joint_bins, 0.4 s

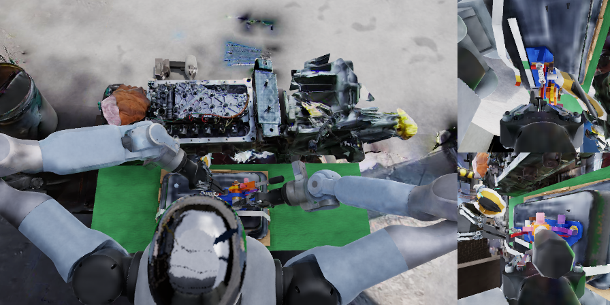R joints -110 -32 39 126 139 -23 -18, 247 -67 633, -8 79 -60, 6 -60 -80, 30. L joints 129 37 -84 -121 107 -19 -37, 273 -10 686, -23 -69 -68, 97 -14 -19, 5. Camera -28 -38 1726, 38 1 -92, 6 -100 1

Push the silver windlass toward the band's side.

128 127 128 128 128 128 127 0 135 140 125 131 123 129 139 12
